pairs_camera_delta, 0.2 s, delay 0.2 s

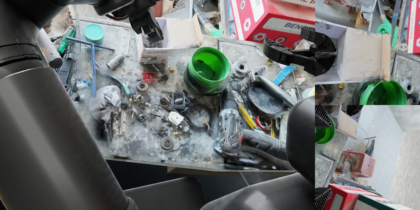R 290 -164 632, -40 -51 76, 91 -30 28, 105. L 1 -203 781, 32 18 93, 23 94 -26, 6. Camera 702, 18 -37 -91

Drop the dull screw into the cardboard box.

L: position x=-2 y=+3 z=+12 rotation rx=+0.2 ry=+0.1 rz=+0.0 grip=-6
